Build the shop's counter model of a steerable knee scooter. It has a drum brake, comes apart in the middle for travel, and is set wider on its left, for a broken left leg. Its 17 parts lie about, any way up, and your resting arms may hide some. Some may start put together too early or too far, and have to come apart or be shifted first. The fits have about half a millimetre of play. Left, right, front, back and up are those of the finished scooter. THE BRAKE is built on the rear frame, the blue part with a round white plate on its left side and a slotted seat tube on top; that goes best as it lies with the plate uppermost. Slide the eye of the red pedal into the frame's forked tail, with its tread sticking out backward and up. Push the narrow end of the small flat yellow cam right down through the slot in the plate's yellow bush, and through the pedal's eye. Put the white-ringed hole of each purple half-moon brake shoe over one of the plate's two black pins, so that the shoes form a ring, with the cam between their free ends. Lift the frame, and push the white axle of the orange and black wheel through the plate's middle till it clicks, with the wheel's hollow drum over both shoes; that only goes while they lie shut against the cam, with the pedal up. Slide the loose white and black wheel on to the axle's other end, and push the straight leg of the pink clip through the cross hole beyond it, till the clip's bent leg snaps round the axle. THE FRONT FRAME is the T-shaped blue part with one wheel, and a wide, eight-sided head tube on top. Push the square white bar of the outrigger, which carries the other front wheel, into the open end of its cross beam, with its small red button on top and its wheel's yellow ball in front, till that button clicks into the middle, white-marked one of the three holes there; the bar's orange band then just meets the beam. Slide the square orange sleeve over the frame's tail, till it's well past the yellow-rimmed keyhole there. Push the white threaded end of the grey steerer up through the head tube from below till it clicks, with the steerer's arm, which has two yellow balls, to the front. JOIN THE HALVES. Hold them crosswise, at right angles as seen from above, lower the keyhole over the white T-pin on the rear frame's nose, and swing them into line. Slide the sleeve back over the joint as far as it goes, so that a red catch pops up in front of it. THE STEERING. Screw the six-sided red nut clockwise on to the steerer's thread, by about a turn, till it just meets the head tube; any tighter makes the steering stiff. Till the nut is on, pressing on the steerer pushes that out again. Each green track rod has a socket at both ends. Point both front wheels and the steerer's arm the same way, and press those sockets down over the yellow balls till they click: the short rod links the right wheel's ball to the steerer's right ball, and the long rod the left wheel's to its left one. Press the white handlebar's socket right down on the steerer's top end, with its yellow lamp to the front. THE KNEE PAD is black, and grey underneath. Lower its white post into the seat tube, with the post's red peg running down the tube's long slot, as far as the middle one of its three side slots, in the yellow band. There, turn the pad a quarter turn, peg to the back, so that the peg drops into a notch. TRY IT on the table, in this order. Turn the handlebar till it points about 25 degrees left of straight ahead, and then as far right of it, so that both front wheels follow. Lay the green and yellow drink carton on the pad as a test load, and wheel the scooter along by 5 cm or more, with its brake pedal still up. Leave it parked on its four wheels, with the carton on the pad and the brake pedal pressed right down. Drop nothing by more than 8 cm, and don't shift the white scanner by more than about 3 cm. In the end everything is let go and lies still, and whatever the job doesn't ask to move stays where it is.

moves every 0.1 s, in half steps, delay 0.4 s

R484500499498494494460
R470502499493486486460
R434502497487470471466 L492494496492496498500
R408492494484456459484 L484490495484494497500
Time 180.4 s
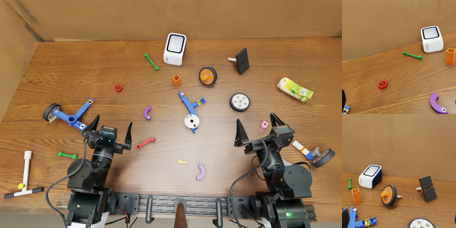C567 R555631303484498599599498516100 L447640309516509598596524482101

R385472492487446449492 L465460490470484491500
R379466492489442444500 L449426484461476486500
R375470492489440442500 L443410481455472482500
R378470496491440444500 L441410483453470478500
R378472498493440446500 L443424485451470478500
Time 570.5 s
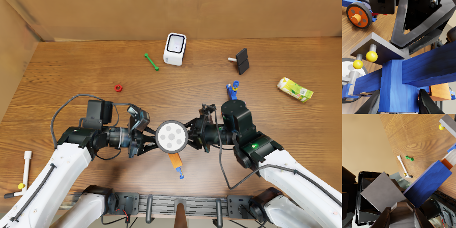C567 R497637293409537518530590467022 L487640289592538502521454414033

R482512455479468519490 L514478495502506492490
R484502453483466511490 L516476493502508490490
R484496451486466503490 L518472491501510488490
R484490451490468496490 L518470491503510486490
R482486453496466496490 L516470491505510486490
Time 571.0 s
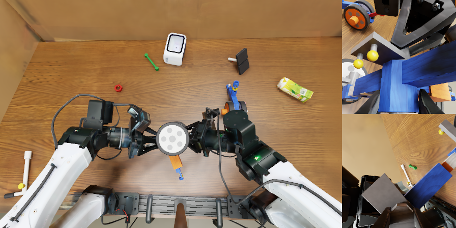C567 R497638293409534525526591467022 L487641290592539502521455414033

R482492453498470506490 L516470493507510488490
R482498453499474516490 L516474493507510488490
R484500453497474516490 L516474493510510490490
R486502449493474512490 L516474491508510490490
R488500455492478510490 L515478489506510490490
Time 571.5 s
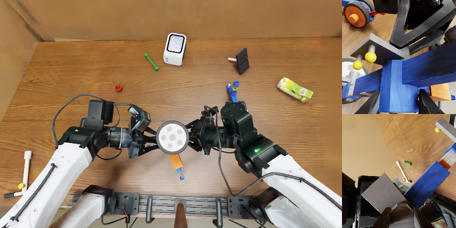C567 R497637293411541520532587463022 L487641289592539501521452415033

R492500460492480510490 L514480491506510492490
R494502464492482508490 L512484491506508492490
R496502468494486508490 L512486491504508494490
R499502474496488506490 L510490492504506496490
R503504480496490506490 L508492492502506496490
R501502480496490506490 L508492492504506496490
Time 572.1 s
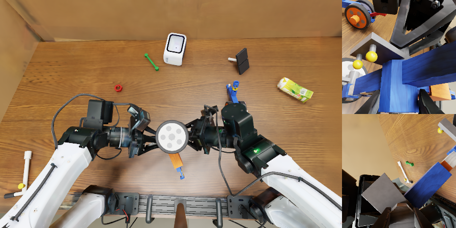C567 R497637294410538521530589465022 L487640290592538502521453415033

R501504480496490506490 L508492492504506496490
R501504480496492506490 L508492492504506496490
R501504480496492506490 L508492492504506496490
R501504480496492506490 L508492492504506498490
R501504480496492504490 L508494492504506498490
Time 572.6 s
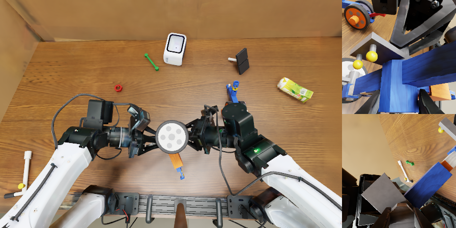C567 R497637293410538520529589466022 L487640290592538502521453415033

R501504480496492504490 L508492494504506496490
R501502480496492506490 L508492494504506496490
R501504480496492506490 L508492494504506496490
R499502474494490504490 L510488492504506496490
R496502468494488504490 L512484491506508494490
R494500462494486504490 L514480491506510492490
R492500456494484504490 L516476491508510490490
R490500454492482504490 L516472493507510488490
R486502451492480504490 L518470493509510488490
R482502449492480504490 L516470493509510488490
R476504449492480504490 L516472493510510490490
R471506445490478504490 L516472493508510490490
R467506444490478506490 L516470493507510488490
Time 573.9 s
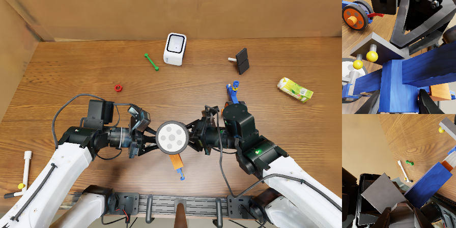C567 R497637293410538521530589466022 L488640289593537501520452414033

R469510441489480515490 L516470491507510488490
R473514437485482525490 L518470491507512488490
R473508437485476513490 L519468489505512486490
R473498437484468497490 L521464487503512484490
R471490441489462486490 L521464487503512484490
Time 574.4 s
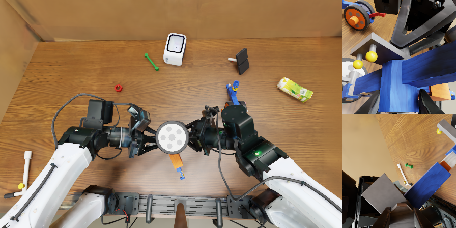C567 R497637294411538525529590467022 L487641290592539502521454414033

R469486443497458484490 L521464487505512484490
R469494445502456500490 L519468489505512486490
R469500447501456514490 L517470489507512488490
R471506443493456524490 L517470489507512488490
R475508441489458529490 L521468487507514486490
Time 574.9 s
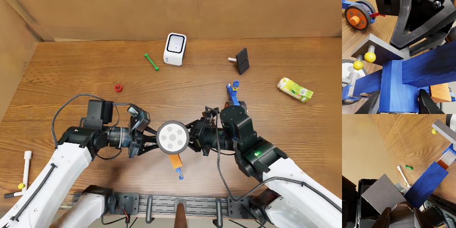C567 R497637293414544523533586461022 L487640290593538501521453414033

R479504433491470520490 L523464483507516484490
R480498425492482510490 L525462481507518482490
R480494421494492504490 L525460481507518482490
R478494423494496502490 L525462483507516482490
R477502431488488511490 L521464487505514484490
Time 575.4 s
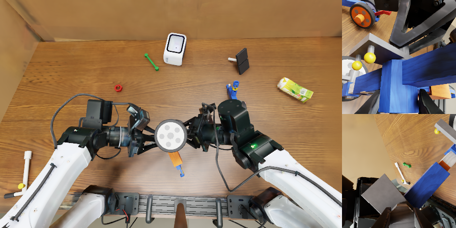C567 R496638295410540520532589466022 L486641291591541504524454415033

R475508435483476519490 L520468491503510486490
R473512437479466521490 L518470491503510488490
R473510439477460521490 L520468491503510486490
R473504437479458513490 L519466489501510486490
R475498435482458505490 L521462487503512484490
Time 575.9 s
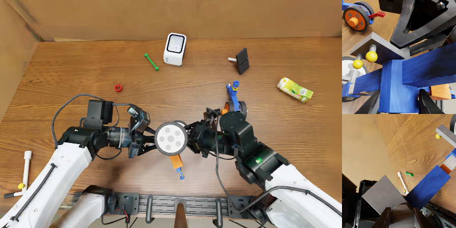C567 R497637293414539533529590468022 L487640290592538502520455413033

R475492435486458499490 L521462485503514482490
R473488437492456496490 L521462487505514482490
R473492437494460508490 L521462487507514484490
R473498437495464518490 L519464489507514484490
R473502437493466518490 L519464489507514484490
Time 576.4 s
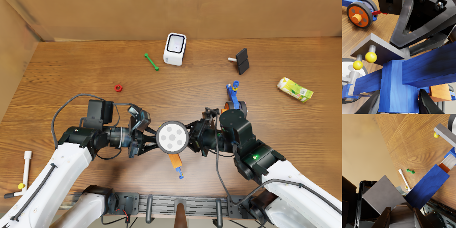C567 R497638294413541527530588463022 L487641290592540502522454414033

R475502435491466514490 L521464487507514484490
R481500445491472512490 L519470487505512486490
R486500453490476510490 L517474487505512488490
R490500456492478510490 L515478487504510490490
R490500456492478510490 L515478487504510490490
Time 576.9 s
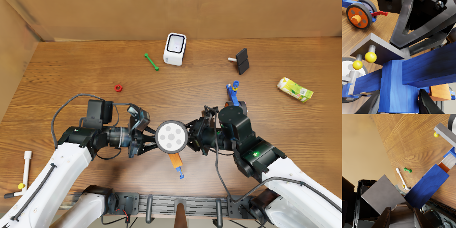C567 R496638294413542526532588465022 L487641290592539502522453414033

R492500462492480510490 L515480489504510492490
R494502468494484508490 L514484489504508492490
R497502472494486508490 L512486489502508494490
R501502478496490506490 L510490490502506496490
R501502480496490506490 L510492490502506496490
R501502480496490506490 L510492490502506496490
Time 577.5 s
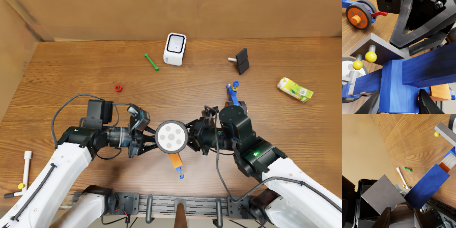C567 R496637294413541526531588465022 L487641290592539502522453414033

R501502480496490506490 L510492490502506496490
R501502480496490506490 L510492490502506496490
R501502480496490506490 L510492492502506496490
R501502480496490506490 L510492492502506496490
R501502480496492506490 L510492492502506496490
R501502480496492506490 L510492492502506496490
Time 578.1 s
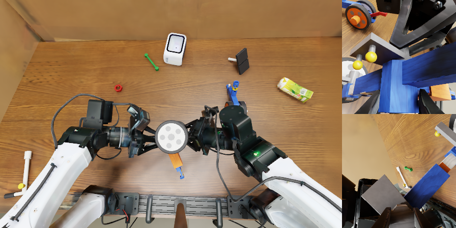C567 R497637294412541525531588465022 L487641290592538502522453414033

R501502480496492506490 L510492492502506496490
R497502472496486504490 L512486491504508494490
R494500464494480504490 L514480489506510492490
R490496456494474504490 L517474489506510490490
R486494449494468506490 L518468491507512486490
R481494445494466506490 L520464491509512484490
R477492439494462508490 L520458493511514483490
R471496435494462508490 L520460491511514483490
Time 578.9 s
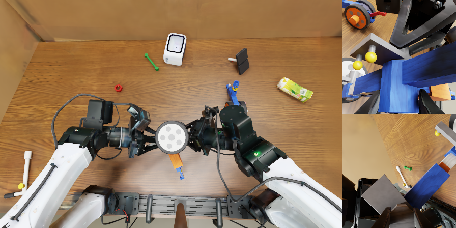C567 R497637293412542524532588464022 L488641289592539501521453414033

R465500434494462508490 L518462491511514485490
R465504432493466518490 L518462491511512485490
R467506430491472526490 L518462491511514483490
R469504429491466516490 L519460489511514483490
R470496427486460501490 L521456485509516482490
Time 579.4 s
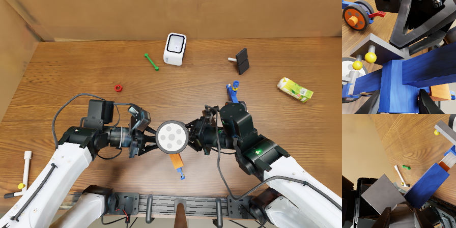C567 R497637293413543523533587464022 L488640289593538501520452414033

R469488429490456490490 L523456485507516480490
R467484434495452486490 L521456487509514480490
R467492438498452500490 L519460489509514484490
R467498438497452516490 L520464491511514485490
R467504436491452526490 L520464491511514485490
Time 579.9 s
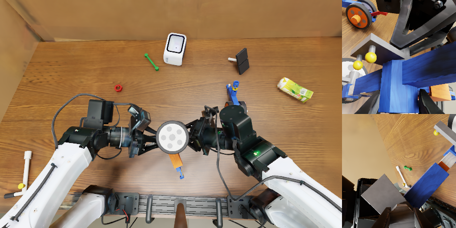C567 R497637294413544523534586463022 L488640290592538502521453414033

R471506433485454531490 L519460489511514483490
R474502425487466523490 L523456485511516481490
R474496419491478514490 L525454483511518479490
R476494415492486508490 L525452483511518477490
R472494415494492506490 L523454485511518479490
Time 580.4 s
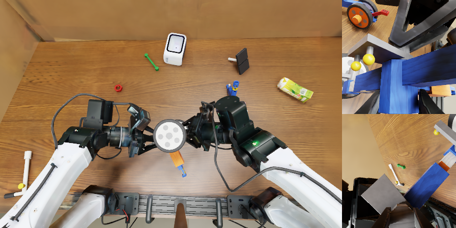C567 R496637295413545518538586467022 L487641290591540503524453415033

R470500421487482513490 L521456487509514482490
R470508427481472521490 L520460491507512484490
R469510429475460525490 L518462491505512484490
R468510427473456523490 L520460491505512482490
R470502427475454515490 L521456489505512480490
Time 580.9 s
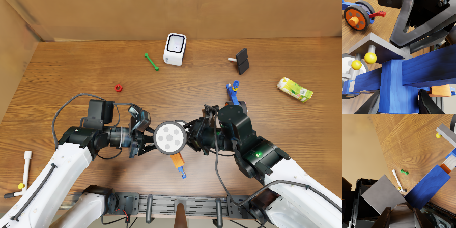C567 R497636294416545531536588470022 L488640289593538501520455413033

R470496425478454509490 L521452487505514478490
R470490425482454503490 L521452487507516478490
R468488427486452501490 L521452487509516478490
R468492427488458511490 L521454489511516479490
R469496429491462520490 L520456491511514481490
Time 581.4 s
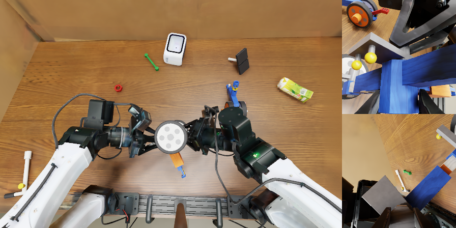C567 R497637294414543527534588467022 L487641290591540502523454414033

R469498429491462520490 L520458491511514481490
R470502427487462519490 L521456489511516481490
R479500437487468515490 L519462489509514484490
R485498447489474513490 L515468489507512486490
R490498454491476512490 L514472489507510488490
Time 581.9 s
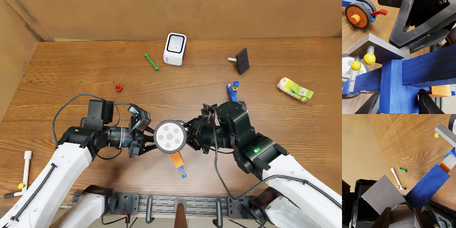C567 R496637294415546525537587467022 L487641290592539502522453415033

R488498455491476512490 L514472489507510488490
R492498460492480510490 L514478489506510490490
R494498466492484508490 L512480491506508492490
R497498470494486508490 L510484492506508492490
R501498476494488508490 L508486492504508494490
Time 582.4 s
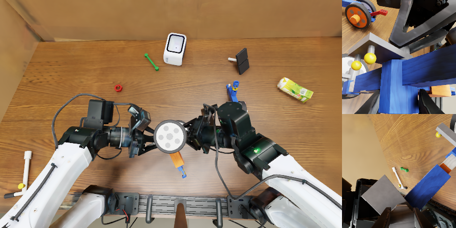C567 R497637294414545524536587467022 L487641290592539502522453415033

R503498482496490508490 L508490492504506494490
R503498484496492506490 L508492492504506496490
R503498484498494506490 L506492494504506496490
R503498486498494506490 L506492494504506496490
R503500486498494506490 L506492494504506496490
R503500486498494506490 L506492494504506496490
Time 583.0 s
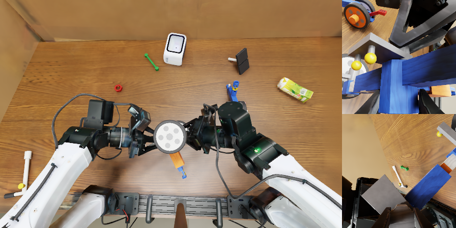C567 R497637294413544523536587467022 L488641289592539501521452415033

R503500486496494506490 L506492494504506496490
R503500486496494506490 L506492494504506496490
R503500486498494506490 L506492494504506496490
R503500486498494506490 L506492494504506496490
R502500492498496502490 L506492494504506496490
R500500498500498500490 L506492494504506496490
R500500498500498500527 L506492494504506496490
R500498498500498502527 L506492496504504496490
R500498502502500502518 L504494498
R500496504 L498502502
R502496504 L498504502
R502496504 L498504504
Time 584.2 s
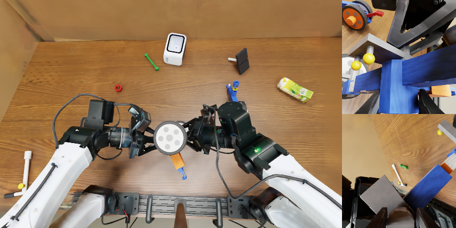C567 R496637293413545521537587466047 L489639288593536499517453414033

R500494500502498502500 L498504504
R498492496500496504500 L498504504
R506488494500496504500 L498504504
R516484491500496504500 L498504504
R526480491 L498504504
R530478495504498504500 L496506506500496506490
R528474499508500504500 L494510508500494508490
R528474507510504504500 L492512508500494508490
R527476513510506504500 L492512508500494508490
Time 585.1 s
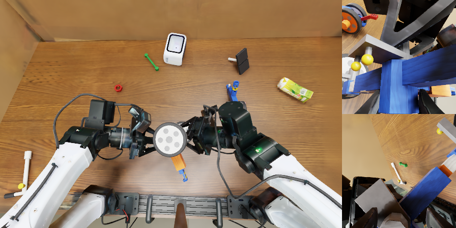C567 R498637291413545519537586465047 L489638288594534497514453413033

R527478517510508502500 L492512508500494508490
R527480517510508502500 L494510506498494506490
R527476519512510501500 L496506504498496504490
R525478519512510501500 L498504502
R519480519510508500500
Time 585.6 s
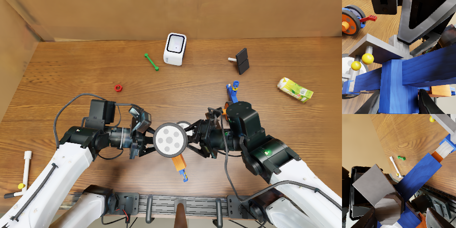C567 R501635289412545516537586465047 L489639288594535498515454413033

R515482519510508500500
R513484519510508502500
R513486519508508502500
R515488519508508502500
R511488515508506502500
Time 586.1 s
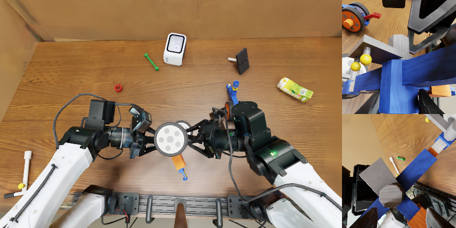C567 R503634288412545517537586466047 L489639288593537499517454413033

R504490510506504500500
R502494506
R502498504
R502500504
R502502504
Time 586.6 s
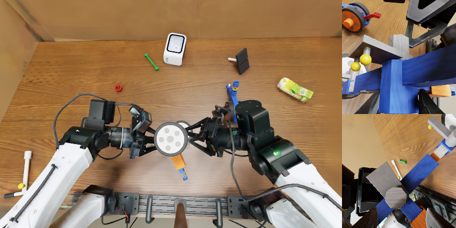C567 R505632290412544520536587467047 L489639288593537499517454413033

R502502504
hold
hold
hold
hold
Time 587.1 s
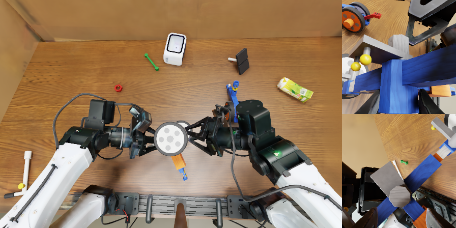C567 R505632291413544521536588468047 L489639289593537499518454413033

hold
R513508511500498492500
R523512523501496486500
R548526550504488468500
R565536565508480456500
R578538584517470447500
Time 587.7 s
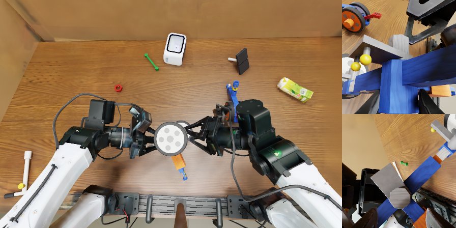C567 R506632291413545522537587467047 L489639289593537499518454413033

R585540592525464441500
R593546598527462437500
R599552599525464433500
R603558597521466429500
R607560595514468425500
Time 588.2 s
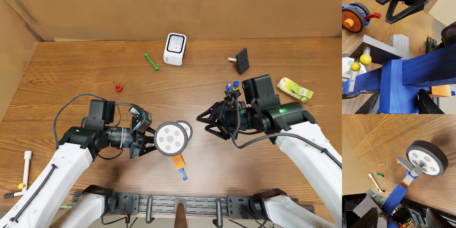C567 R520638305430570514563569464047 L489639289593537499518454413033

R611562591510470423500
R617562590506472424500
R610568581505476430500
R602570573503480434500
R574564548500486450500
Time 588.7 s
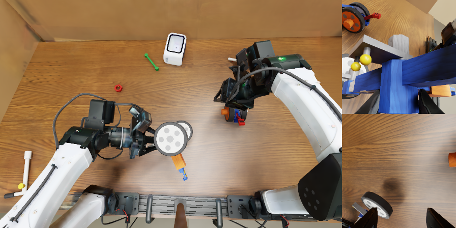C567 R539647327463592513591538486047 L489639288593536499517454413033

R552556532498490466500
R531536513497494480500
R516524505498498490500
R508516500496500494500
R504516498
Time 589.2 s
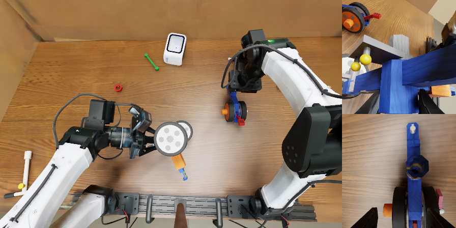C567 R554658341496599514600505499047 L489639288593536499517454413033

R504516498
R502518496
R502516496
R500510496
R500506498
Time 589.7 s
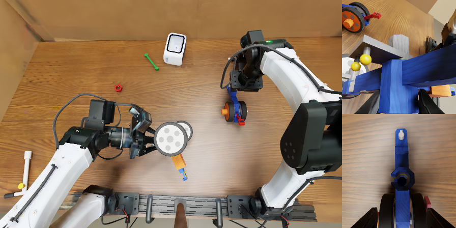C567 R556659342500599515600500500047 L489639288593536499517453413033

hold
hold
hold
hold
hold
R500510504
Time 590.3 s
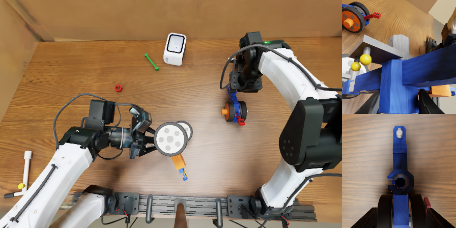C567 R557660342500599513600500500047 L489639288593536499517453413033

R498518508500498500500
R499530516
R499534516498496500500
R499532514
R499520512
R499510514
R499508514
R499510512
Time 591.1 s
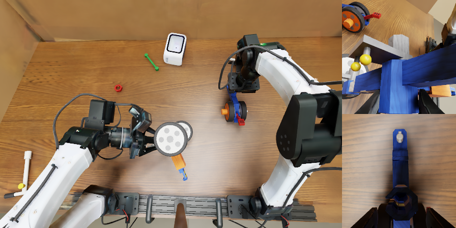C567 R556667343500599511600500500047 L489639288593536499517453413033

R500516508
R500514504
R500516500
R500518498
R502516496
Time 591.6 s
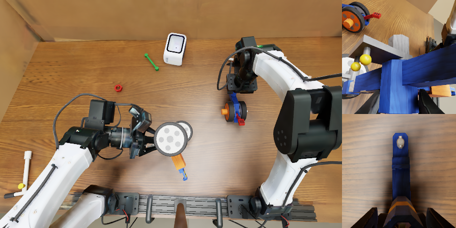C567 R556669346500599512600500500047 L489639288593536499517453413033

R502514492
R502512490
R502512490
R502512490496498500460
R502512490496498500460
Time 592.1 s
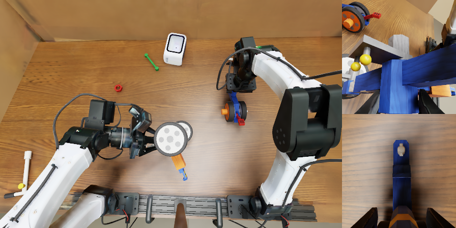C567 R556670347500599514600500500047 L489639288593536499517453413033

R502510490498498500475
R502510490498498500480
R502510490496498500480
R502510490496498500480
R502510490
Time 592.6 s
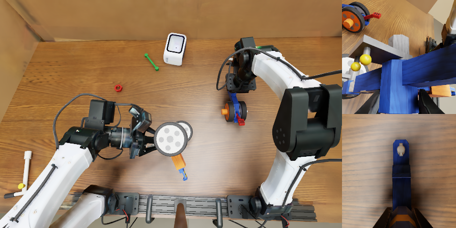C567 R556670347500599514600500501020 L489639288593536499517453413033

R502510490
R502510490
R502510490
R502510490
R502510490
R502510490
R502510490
R502510490 L498500502492494504490
R502510490 L496500506482490507490
R502510490 L495500512463476514490
R502510490 L491498520447464523490
R502510490 L489492531435456527490
R502510490 L488486539431450529490
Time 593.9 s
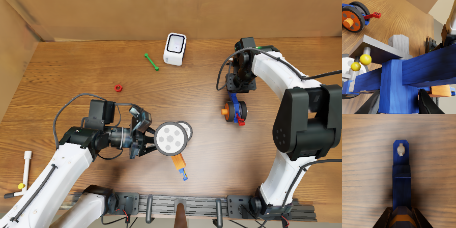C567 R556670347500599514600500501020 L489639288593537499519451415033

R502510490 L490486541429450531490
R502510490 L490490537428448534490
R502510490 L490492537428448534490
R502510490 L488492537430446533490
R499496488 L488500537430446535490
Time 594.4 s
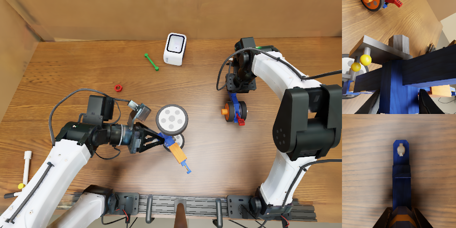C567 R556670347500599514600500501020 L486640291586550502545425451033

R495484484 L488508537430448535490
R476462463502494502490 L488518537430448535490
R457440446510492502490 L486524535432448535490
R434428419516490503490 L488526533432448535490
R410418414526488505490 L487528531432450535490
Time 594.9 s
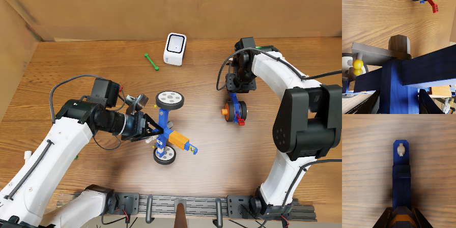C567 R556670347500599514600500501020 L484640295574567496567426509033

R402416415534488506490 L487528531432450535490
R404422413532492506490 L485530531432450537490
R409442408530494507490 L485532531436452535490
R411458408530496507490 L485538529440456535490
R413474404530498507490 L485536521455466528490
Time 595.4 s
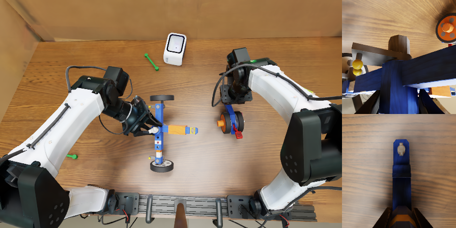C567 R544664330498598520599500511020 L483647300564574481567458561033

R413484406530500509490 L487532517471476521490
R420488410528502509490 L488516511487488517490
R424490416528504509490 L490506510497494512490
R443486439526506509490 L490502510500498510490
R460482462522510509490 L490500510502500510490
